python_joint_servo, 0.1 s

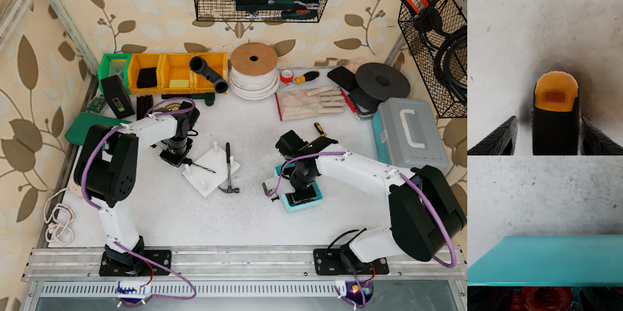R joints 35 85 51 -54 -7 -70, 185 -152 46, -5 12 -99, 97 25 -2, 45. L joints -21 111 72 -51 -14 -86, 336 221 17, 9 24 -97, 91 -42 -2, 46. Camera -114 -4 840, 49 3 -87, 0 -100 -4
right.servo_j([0.609, 1.490, 0.885, -0.946, -0.118, -1.214])
right.gripper.move(0.045)
left.servo_j([-0.372, 1.945, 1.255, -0.881, -0.246, -1.502])
left.gripper.move(0.046)

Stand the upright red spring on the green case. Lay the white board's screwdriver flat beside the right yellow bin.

right.gripper.move(0.044)
left.servo_j([-0.373, 1.936, 1.251, -0.876, -0.245, -1.500])
